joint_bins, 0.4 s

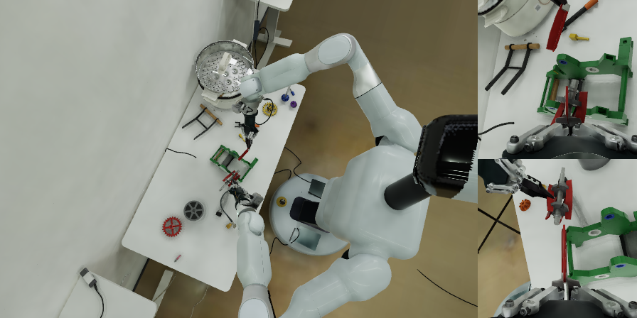R joints 44 56 -113 74 90 -21 -58, 470 -109 185, -23 62 -75, 81 -30 -50, 7. L joints -40 -43 111 -113 -40 12 -8, 484 62 159, 48 -54 -69, -82 1 -58, 2. Camera 390 213 1336, 9 -21 -97, -93 -37 0

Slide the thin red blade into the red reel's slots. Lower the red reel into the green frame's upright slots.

130 130 124 128 132 130 129 0 133 127 121 134 141 117 135 0
